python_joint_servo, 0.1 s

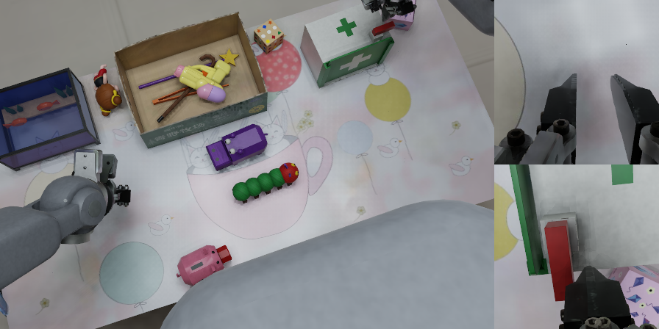R joints -4 47 -45 47 -11 1 -66, 546 -419 151, 0 0 -100, 100 8 0, 0. L joints 5 -41 82 -93 -96 20 -30, 379 226 78, 25 -10 -96, -34 -94 1, 22. Camera 99 33 1221, 21 -7 -97, -31 -95 0
right.servo_j([-0.078, 0.822, -0.791, 0.814, -0.200, 0.014, -1.148])
right.gripper.move(0.000)
left.servo_j([0.081, -0.707, 1.424, -1.626, -1.675, 0.345, -0.526])
left.gripper.move(0.022)

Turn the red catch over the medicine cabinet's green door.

right.servo_j([-0.097, 0.787, -0.791, 0.862, -0.198, 0.000, -1.139])
